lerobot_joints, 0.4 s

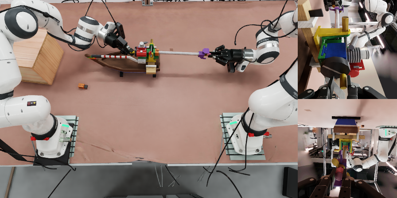R joints -14 27 -3 -141 78 84 12, 390 -356 162, 5 100 3, -100 5 3, 17. L joints 10 55 -33 -99 -55 94 51, 409 97 173, -63 -78 4, 1 4 100, 28. Camera -225 8 1027, 37 -1 -93, -2 -100 0
{"right_j1.pos": -13.7, "right_j2.pos": 27.3, "right_j3.pos": -3.2, "right_j4.pos": -141.2, "right_j5.pos": 77.6, "right_j6.pos": 83.9, "right_j7.pos": 11.9, "right_grip.pos": 19, "left_j1.pos": 9.7, "left_j2.pos": 54.8, "left_j3.pos": -33.0, "left_j4.pos": -98.8, "left_j5.pos": -54.6, "left_j6.pos": 94.0, "left_j7.pos": 51.0, "left_grip.pos": 31}

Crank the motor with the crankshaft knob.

{"right_j1.pos": -13.7, "right_j2.pos": 27.3, "right_j3.pos": -3.3, "right_j4.pos": -141.2, "right_j5.pos": 77.7, "right_j6.pos": 83.6, "right_j7.pos": 11.9, "right_grip.pos": 0, "left_j1.pos": 9.6, "left_j2.pos": 53.7, "left_j3.pos": -33.0, "left_j4.pos": -99.2, "left_j5.pos": -54.6, "left_j6.pos": 94.0, "left_j7.pos": 50.3, "left_grip.pos": 0}
